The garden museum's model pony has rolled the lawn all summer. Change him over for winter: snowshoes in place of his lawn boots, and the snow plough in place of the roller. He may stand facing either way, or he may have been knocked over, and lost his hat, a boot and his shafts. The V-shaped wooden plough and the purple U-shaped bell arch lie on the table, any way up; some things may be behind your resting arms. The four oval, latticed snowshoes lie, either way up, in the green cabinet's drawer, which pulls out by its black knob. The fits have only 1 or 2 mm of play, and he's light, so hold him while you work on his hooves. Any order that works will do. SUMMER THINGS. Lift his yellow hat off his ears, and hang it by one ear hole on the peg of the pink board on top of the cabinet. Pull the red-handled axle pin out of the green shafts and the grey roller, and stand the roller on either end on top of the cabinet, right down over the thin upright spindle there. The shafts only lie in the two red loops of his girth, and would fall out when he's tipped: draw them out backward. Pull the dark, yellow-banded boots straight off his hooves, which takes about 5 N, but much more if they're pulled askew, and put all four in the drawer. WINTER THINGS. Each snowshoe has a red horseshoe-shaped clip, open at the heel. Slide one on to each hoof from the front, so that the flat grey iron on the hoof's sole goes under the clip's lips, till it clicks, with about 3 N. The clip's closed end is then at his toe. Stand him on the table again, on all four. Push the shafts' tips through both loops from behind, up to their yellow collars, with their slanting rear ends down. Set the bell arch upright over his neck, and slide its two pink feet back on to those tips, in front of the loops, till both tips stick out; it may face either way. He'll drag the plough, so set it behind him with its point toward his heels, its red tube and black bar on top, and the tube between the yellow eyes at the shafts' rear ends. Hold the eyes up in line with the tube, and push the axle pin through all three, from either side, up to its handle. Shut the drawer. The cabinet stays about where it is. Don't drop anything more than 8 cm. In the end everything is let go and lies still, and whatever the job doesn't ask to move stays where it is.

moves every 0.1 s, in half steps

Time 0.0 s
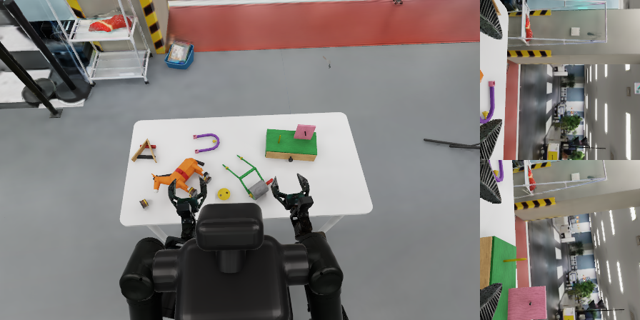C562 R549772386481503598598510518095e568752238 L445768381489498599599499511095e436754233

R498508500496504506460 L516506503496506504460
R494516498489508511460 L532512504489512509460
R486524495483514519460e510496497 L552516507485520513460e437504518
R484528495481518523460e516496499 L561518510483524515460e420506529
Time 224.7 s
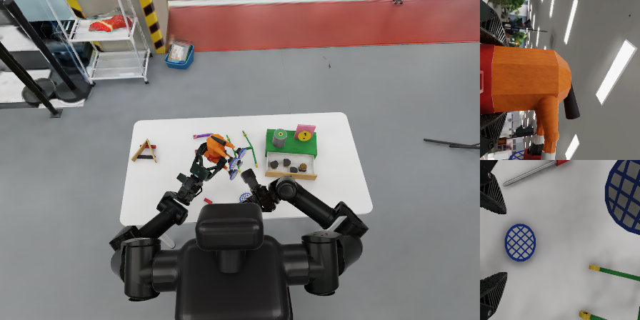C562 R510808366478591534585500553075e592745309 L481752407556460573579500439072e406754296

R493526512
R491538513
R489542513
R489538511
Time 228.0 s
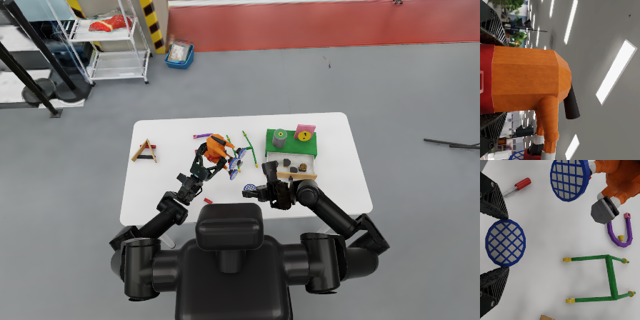C562 R511791371454578542588532536062e605740295 L481752407556460573579500439072e406754296

R516472507500520532490
R516474507500520532490
R516474507500520532490
R516474505500518532490
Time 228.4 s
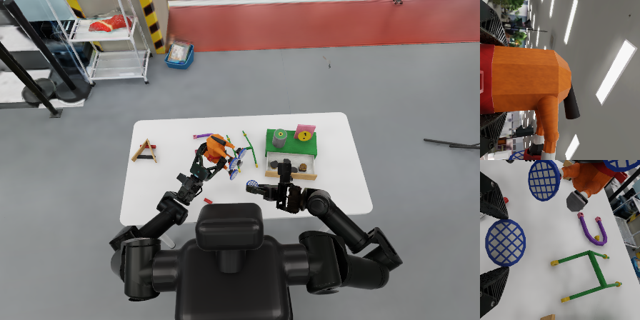C562 R513785373443565550581553524063e610737282 L481752407556460573579500439072e406754296

R518474505500518532490
R518474507500520532490
R516474507500520532490
R514472505500520534490
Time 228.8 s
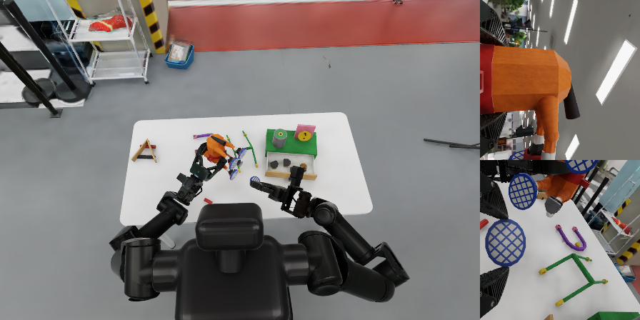C562 R516778375436550558569570515063e610737271 L481752407556460573579500439072e406754296

R509476509500520534490
R505482510500520534490
R497490514500520534490
R491498515498520534490
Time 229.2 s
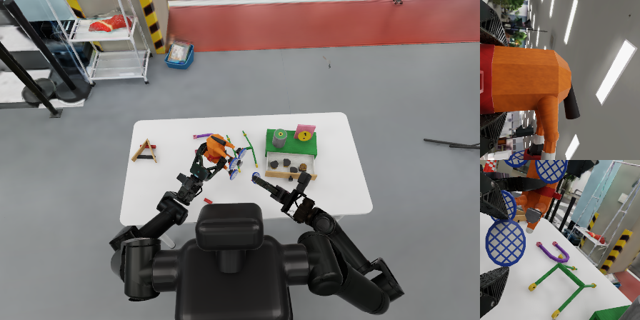C562 R516774377434534568552585508063e605741262 L481752407556460573579500439072e406754296

R481504517498520534490
R477508521500520534490
R473508520500518534490
R473508520498518534490
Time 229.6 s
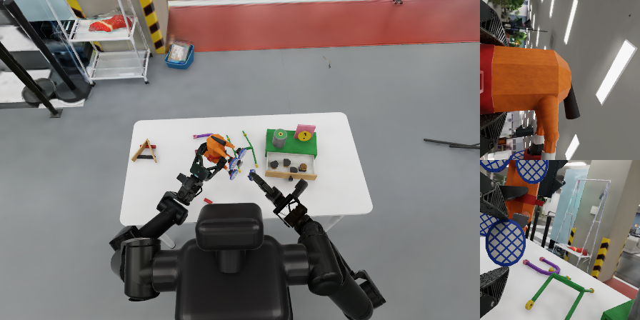C562 R512774382438518576530595502063e593749257 L481752407556460573579500439072e406754296

R475506520498518532490e425540481
R479506517500516528490e433532484
R483504515501514522490
R487506511499510516490
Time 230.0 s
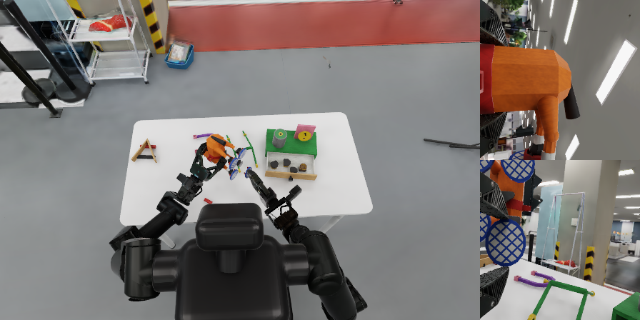C562 R508775385444507583513599500063e581755254 L481752407556460573579500439072e406754296

R487504509499508516490
R489502511499508516490
R490502507499506512490
R490502507499506510490
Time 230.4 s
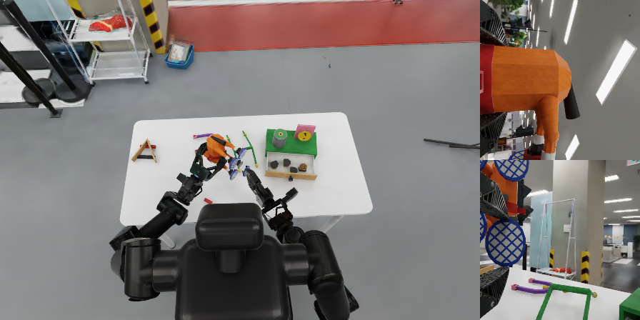C562 R506775387448502585504600500063e576757254 L481752407556460573579500439072e406754296

R492502507499506510490
R494502504500504506490e499502508
Re510500507
hold
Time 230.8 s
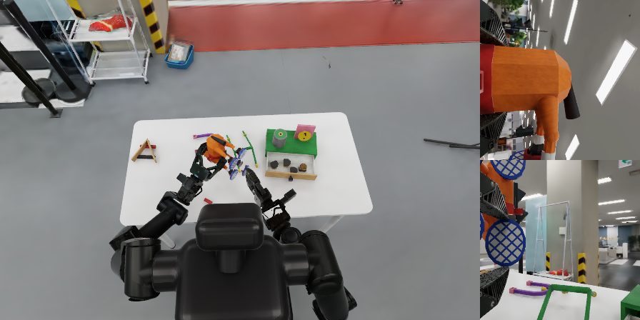C562 R505776387450501586500600499063e575757255 L481752407556460573579500439072e406754296

hold
hold
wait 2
R494500506502502502490
R485500511
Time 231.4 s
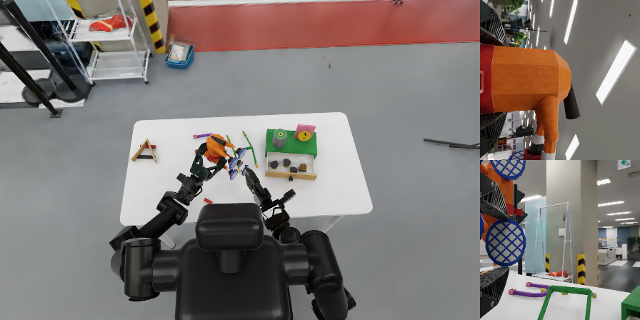C562 R505776388450500587500600500063e574758255 L481752407556460573579500439072e406754296

R479500513502502504490
R479498513
R483500509e505504518
R490500507e515500519
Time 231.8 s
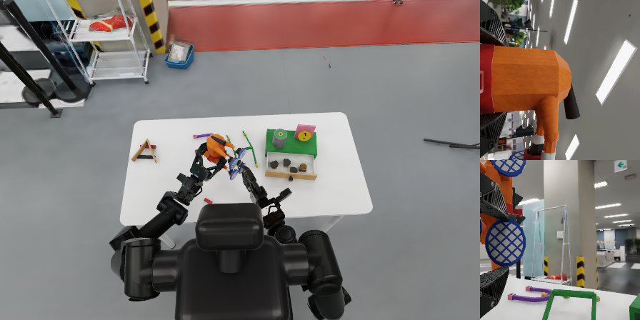C562 R501775390451498587498600501063e572759258 L481752407556460573579500439072e406754296

R494498502
R496492500
R498486500
R500480498500502498490
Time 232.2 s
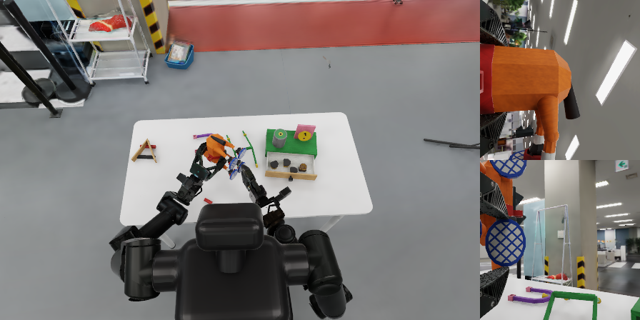C562 R501774391451499587498600501063e574759259 L481752408555460573579500439072e406754296

R500478498e520494505
R500478498498500498490e524494507
R498480498
R498478500
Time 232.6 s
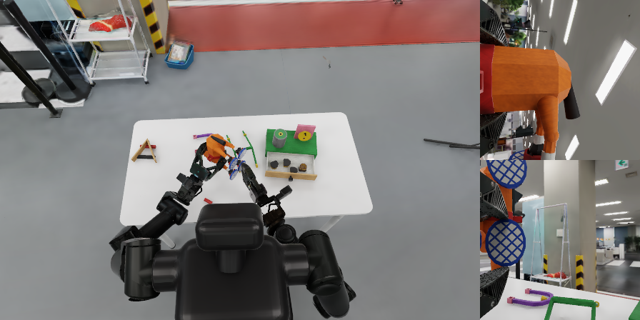C562 R501770391452500588500600500063e576758259 L481752407556460573579500439072e406754296

R500484500
R500490498
R500494498
R500494500
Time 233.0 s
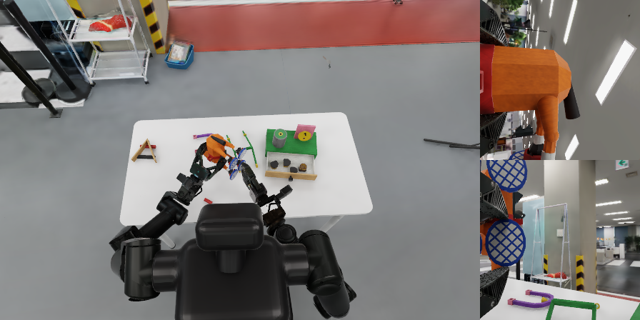C562 R501769390452500588500600499063e576758259 L481752407556459572579500439072e406754296

R500494500
R500494500
R500494500
R500496500
R500496500
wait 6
R500498500500500500526
R500498500500500500526
R500498500500500500524
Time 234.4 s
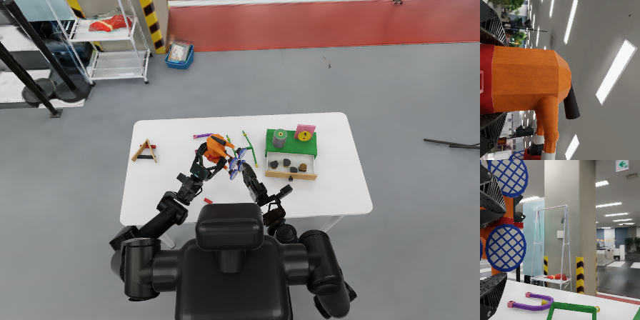C562 R501767390452499587499600500080e577758259 L481753407556460573579500439072e406754296

R500506500498500498512
R500510500 L498494500
R502510500 L498492500
R500508500 L500492500
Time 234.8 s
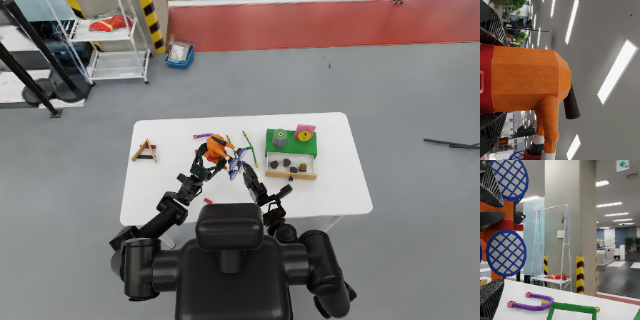C562 R501768390451500587500600500088e577758259 L481753407556460573579500439072e406754296

R500506500 L500494500
R509504487 L500494500
R514504475 L500496500
R516504473
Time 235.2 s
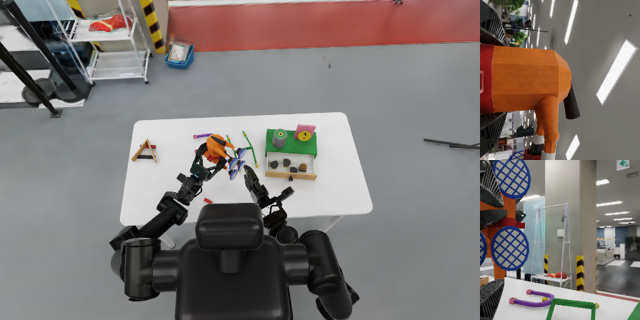C562 R502768388451501587500600500088e578757257 L481753407556460573579500439072e406754296

R509502485
R509500487
R511498487
R511500485
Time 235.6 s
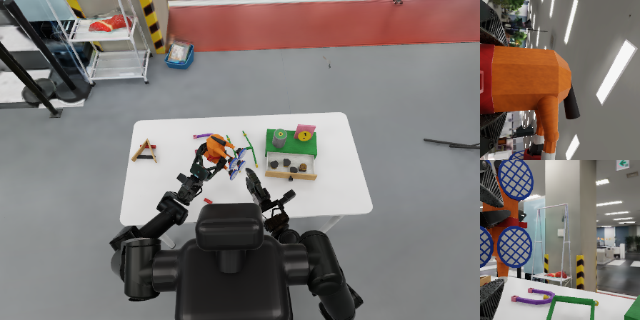C562 R504769385451501587500600499088e580755254 L481753407556460573579500439072e406754296

R509500487
R509500487
R509498487
R507498490
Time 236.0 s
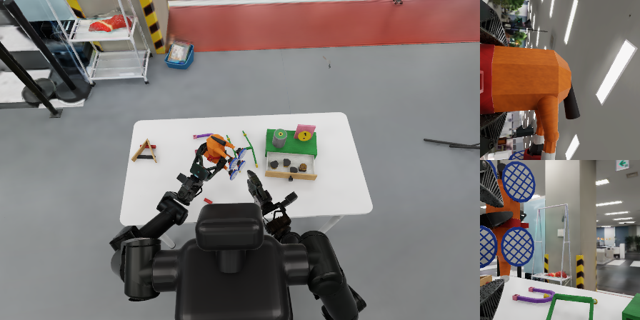C562 R506768382451501587500600499088e581754252 L481753407556460573579500439072e406754296

R502500494
hold
hold
hold
R504484502504494500487
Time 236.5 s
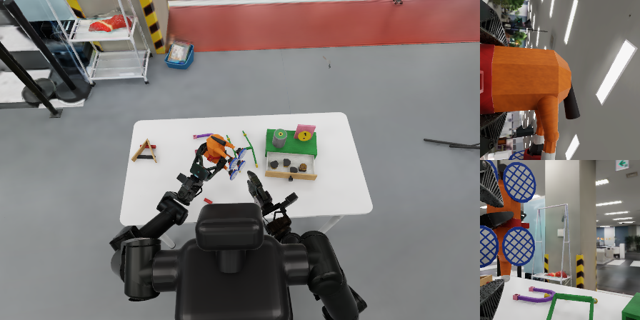C562 R506768382451500587500600500088e583753252 L481753407556460573579500439072e406754296

R508470502506486496487
R514452507512478493489
R514442507515472491495
R515434509517470489500
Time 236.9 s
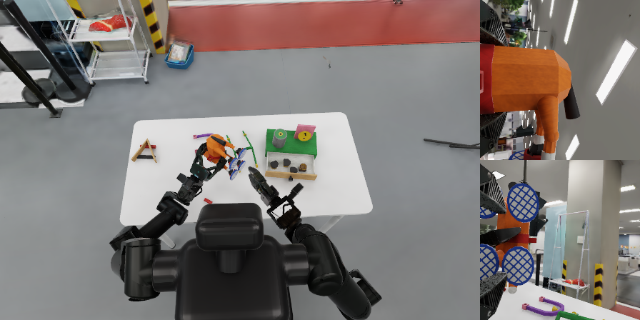C562 R507759382437497577503600507076e594749259 L481753407556460573579500439072e406754296

R517430509517470489500
R515436509517472489500
R515446511515476491500
R511464509510482493500
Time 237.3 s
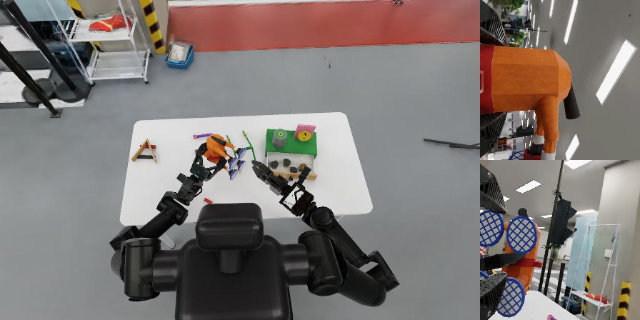C562 R510748383423494564507598518076e606742270 L481753407556460573579500439072e406754296

R510474507506488494500
R504488504502494498500
R502496502
hold
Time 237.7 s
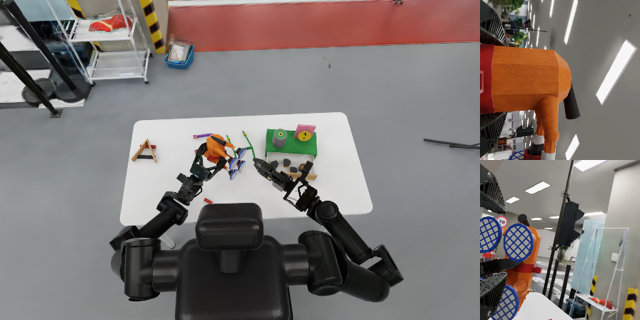C562 R511745384421494560508598520076e608740273 L481753407556460573579500439072e406754296

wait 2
R488500507
R477498515
R471496520
R473496520
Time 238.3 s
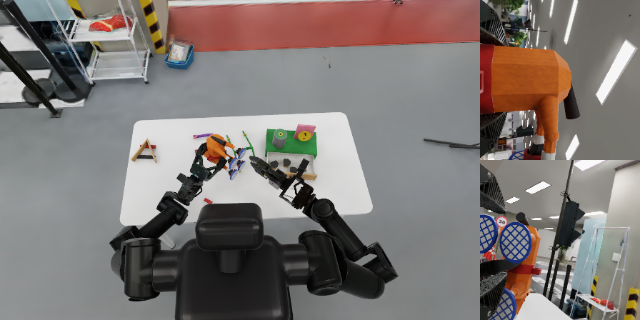C562 R506745386420494560508598520076e606742276 L481753407556460573579500439072e406754296

R477498519
R485498513
R487498511500502500500
R487500511
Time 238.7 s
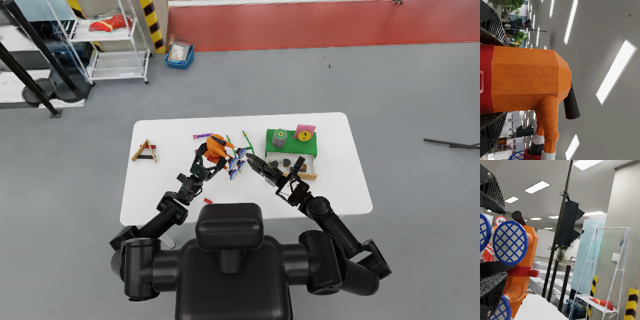C562 R503745388421494561508598520076e603745278 L481753407556460573579500439072e406754296

R487500509
R489500511
R492500507
R494498506
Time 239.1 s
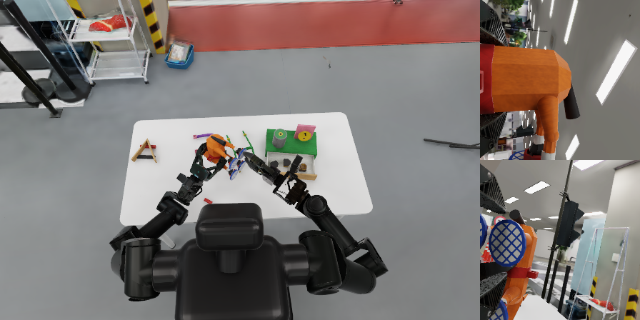C562 R501744390421494561507598520076e601746280 L481753407556460573579500439072e406754296

R494500506
R496500506
hold
R500500502500500498460
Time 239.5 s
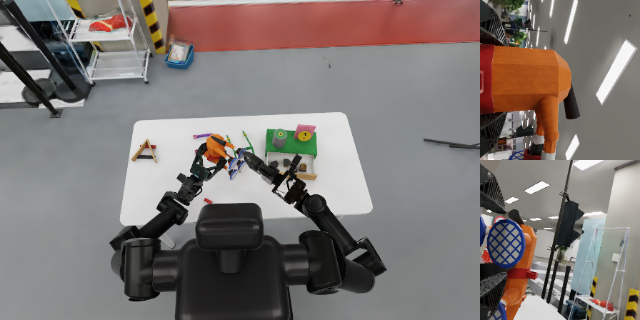C562 R500744391421494561508598520073e601747281 L481753407556460573579500439072e406754296

R500500502500500498460
R500500502500500500460
R500500500500500500460
R500500500500500500460
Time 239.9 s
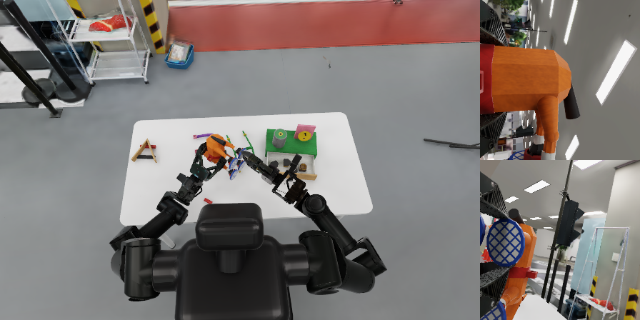C562 R500744391421494561508598520062e601747281 L481752408556460573579500439072e406754296

R500500500500500500460
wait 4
R500498500492500501490
R498496498486500505490
R498492498480500507490
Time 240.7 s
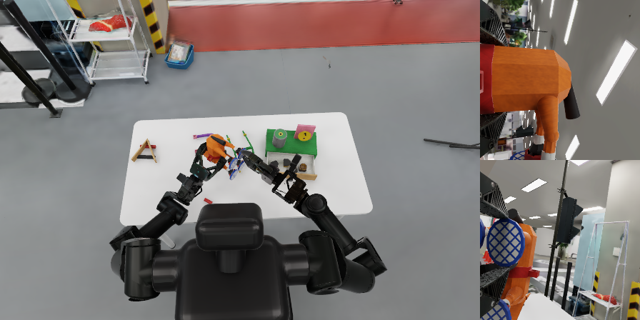C562 R500744391421497561506599512062e601747281 L481753408556460573579500439072e406754296

R498490498475500508490
R498488498482500507490
R498490498488500505490
R498492498494500504490
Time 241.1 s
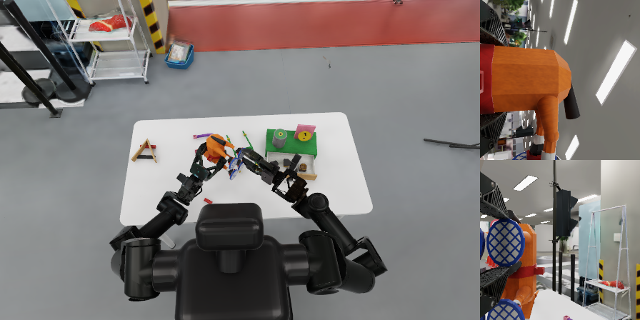C562 R500744390421502561502600499062e601747281 L481752408556460573579500439072e406754296

R500494500
R500494500
R500494500
R500494500
R500494500
R500494500
R500496500
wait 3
R500498500500500500526
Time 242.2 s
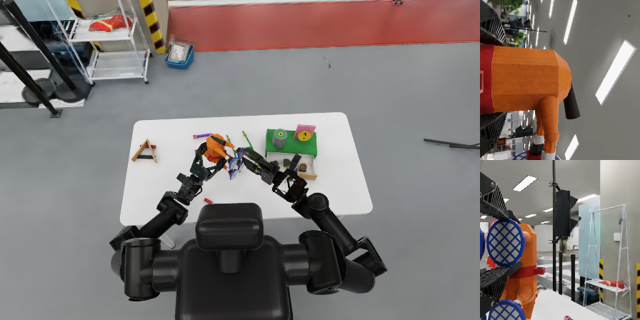C562 R500743390421502561501600499063e601747281 L481752407556459573579500439072e406754296

R500498500500500500526
R500498500500500500524
R500506500500500500512
R500506500 L498496502
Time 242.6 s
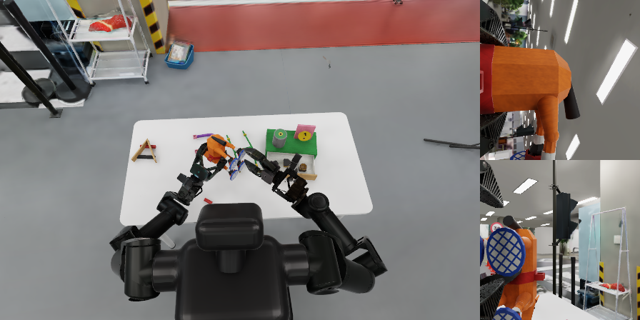C562 R500742390421500561500600500088e601747281 L482753407556460572579500439072e406754296

R500508500 L498496502
R500506500 L498496502
R500504500 L498496500
R513504489
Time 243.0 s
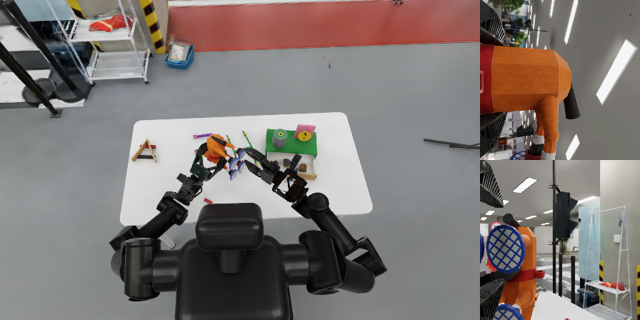C562 R500743390421501561501600499088e601746280 L481753407556460573579500439072e406754296

R523502481
R525502482
R515500489
R513500491
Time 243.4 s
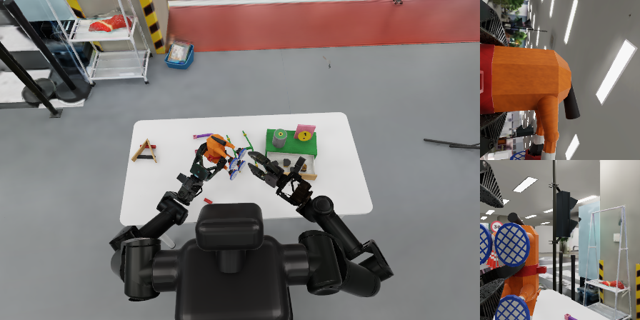C562 R504743387421501561501600499088e604744277 L481752407556460573579500439072e406754296

R513496491
R515498491
R513498491
R513498491
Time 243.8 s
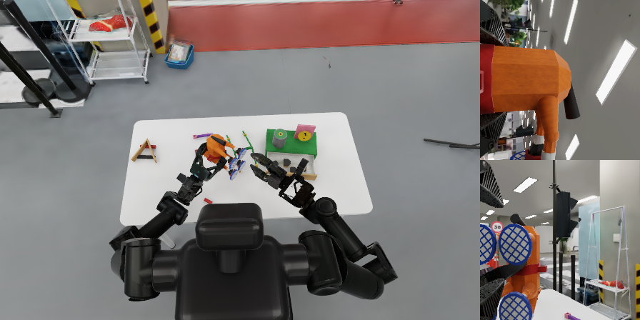C562 R506743385421501561501600499088e606742275 L481752407556460573579500439072e406754296

R513498491
R510498493
R504498496
hold
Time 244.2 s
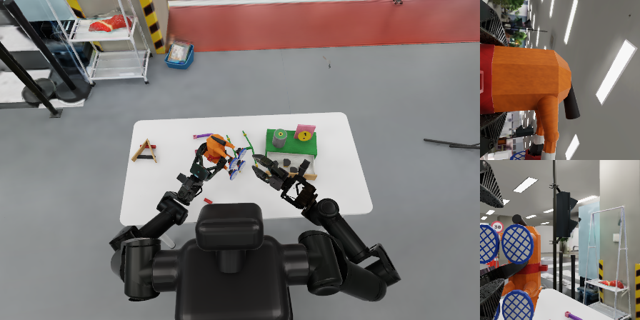C562 R508743384421501561501600499088e607741274 L481752407556460573579500439072e406754296

hold
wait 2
R510510499501502492460
R520524499503504482460
R534540500506508472460
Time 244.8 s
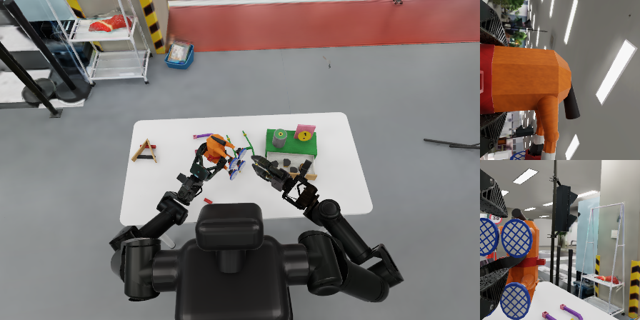C562 R510746384423507563509600501059e609739272 L481752407556460573579500439072e406754296

R540550499506510468460
R542556497506510466460 L506506496503498508490
R544558495506510464460 L512512493507496516490
R546558497506510462471 L521520489510494525490
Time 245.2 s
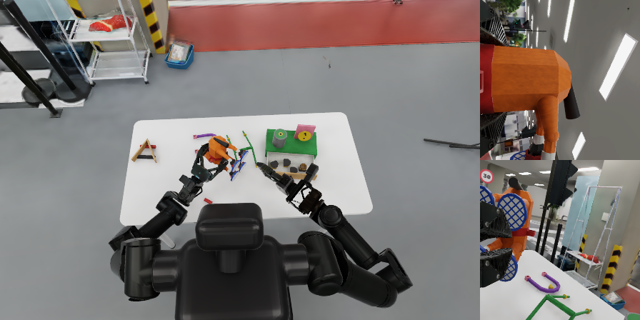C562 R519758384431522569534594505007e612735268 L483754406558462572580509441072e405754296

R544558495506510462486 L525522488514492529490
R544558495506510464500 L527524486516492533490
R544558495506510464500 L527526486516492533490
R546558497506510464500 L527526486514492533490
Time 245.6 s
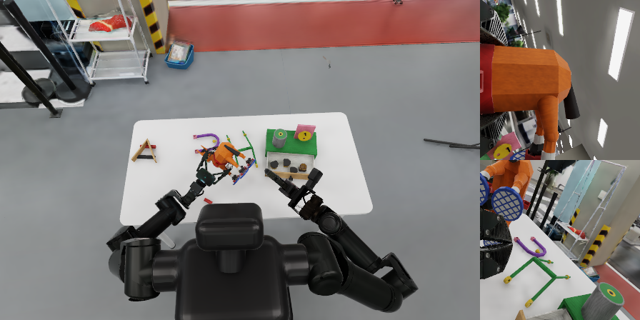C562 R529769384444535575559581506000e613732264 L489759403562468572578535448072e403753295

R542558495506510464500 L527526486514492533490
R543560493504510464500 L527522484516492533490
R541558493504510464500 L529524482516492533490
R542558495506510464500 L531526480516492533490
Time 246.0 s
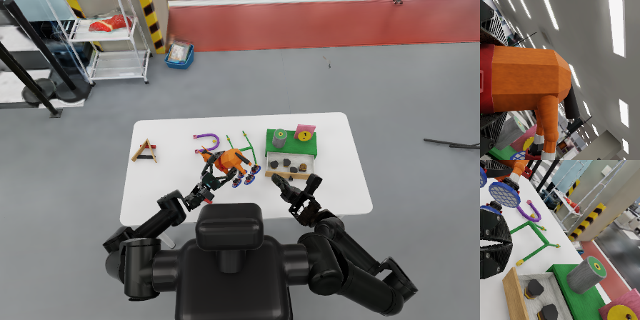C562 R538780383461544581579561505000e612732262 L495765400565475572569559458072e401752294

R542562495506510466500e481520483 L533526480514492533490
R544564495506512464500 L533526480514492533490
R545564493504512464500 L533524480516492533490
R541560493504510466500 L531524480516492533490
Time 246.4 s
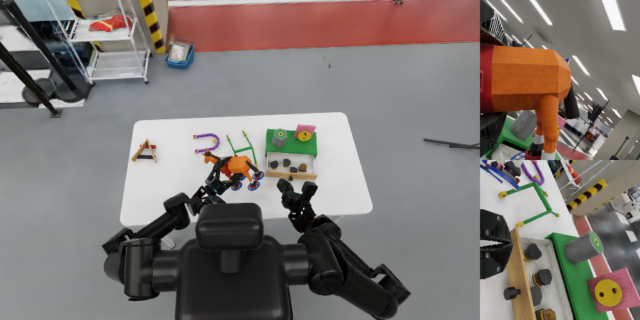C562 R547791383478547585591541501000e609735259 L500770397565483574556577469072e401752292

R542558497506510464500 L531524480516492533490e511512481
R542560497506510464500 L533524478514494533490e515514481
R542562495506510466500 L533526480514492533490
R538556494506510468500 L531524480516492533490
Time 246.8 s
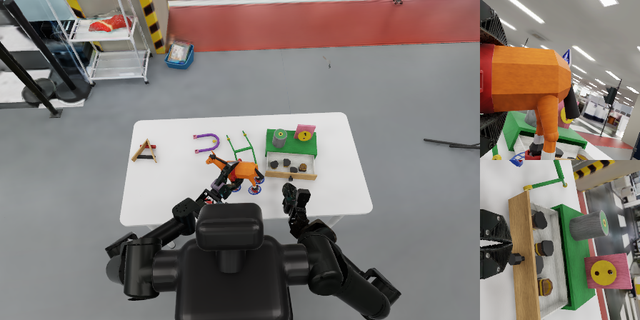C562 R557803382498545589599513495000e604741258 L506775393564491576532593484072e403755288

R534554494504510472500 L536526476514492533490
R524538498503506480500 L535528478514492533490
R516526499501504486500 L535526478514494531490
R508512501500502494500 L529532482512494527490
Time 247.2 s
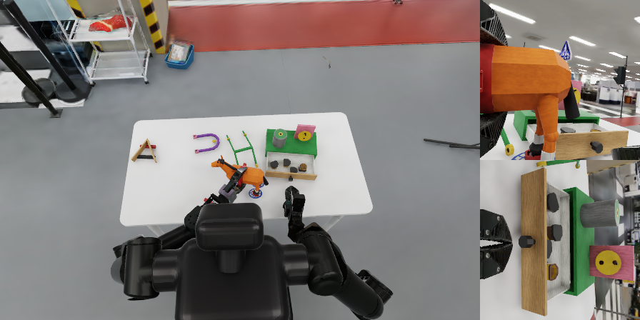C562 R562810382508543590600500492000e600744258 L512780390561497579510599496072e408757287

R500504500 L521536485511494523490
L507542490505496516490
L498538496501498508490
L494528502502498504490
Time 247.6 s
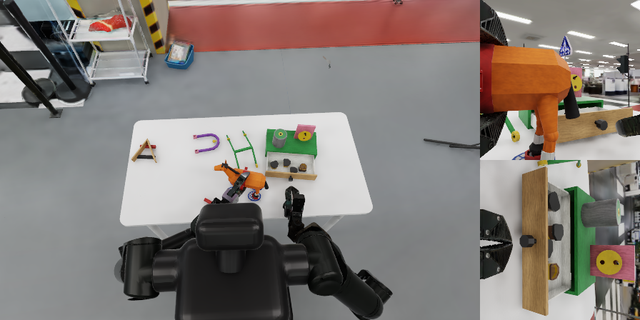C562 R562810382508543590600500491000e600744258 L513787389559500580501600499072e411759287

L492518501
L492514501
L490514501
L490510501
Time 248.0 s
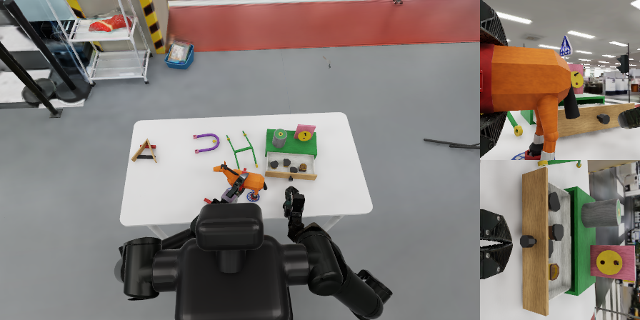C562 R562810382508543590600500491000e600744258 L512790389559500580500600500072e411759287

L488506503
L486506503
L488504503
L492504503
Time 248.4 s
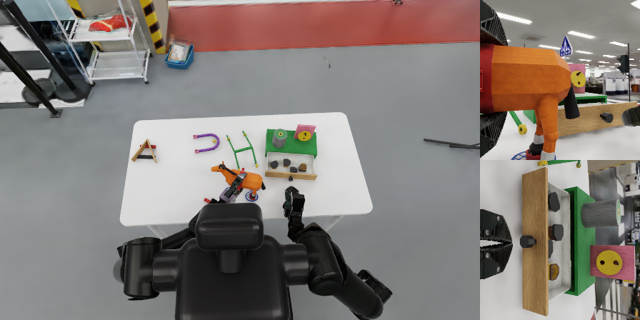C562 R562810382508543590600500491000e600744258 L510790389559500580500600500072e409758287

L494504502
L494504502
L496504502
L496504502
L496502502
L498502502
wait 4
